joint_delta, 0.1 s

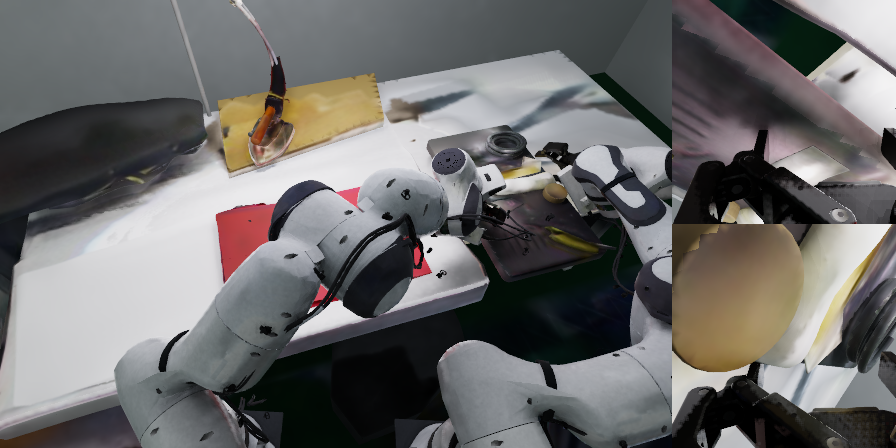R joints -74 78 63 -77 -26 146 1, 752 -563 87, 64 36 -68, 35 65 67, 88. L joints -47 49 1 -87 -37 163 15, 576 -358 59, 23 -45 -86, 55 79 -27, 88. Camera -103 -2 957, 58 3 -81, 5 -100 0

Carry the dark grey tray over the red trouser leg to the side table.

R530531501569517451474500 L481562512594519487467500
